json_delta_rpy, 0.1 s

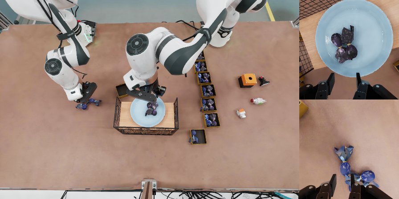R 486 -369 76, 0 0 -100, 90 -43 0, 30. L 538 33 239, 3 12 -99, -33 -94 -12, 45. Camera 825 29 934, -35 -2 -94, 0 100 -2

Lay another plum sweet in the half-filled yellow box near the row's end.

{"right": {"grip": 0.33}}
